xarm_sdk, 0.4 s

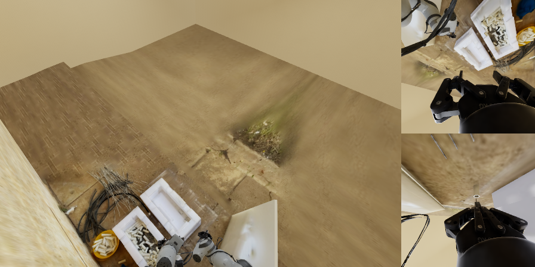R 498 -8 95, 66 -29 -69, 40 91 0, 2. L 348 233 689, 50 0 -87, -3 100 -1, 87. Camera 81 79 2026, 63 -5 -78, -7 -100 0
right.set_servo_cartesian([498.0, -8.1, 95.2, -179.8, 46.1, 156.3])
right.set_gripper_position(17)
left.set_servo_cartesian([348.1, 232.6, 688.8, -179.1, 29.7, -177.7])
left.set_gripper_position(844)

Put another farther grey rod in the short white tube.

right.set_servo_cartesian([498.6, -7.2, 78.5, -179.9, 46.2, 156.3])
right.set_gripper_position(1)
left.set_gripper_position(850)
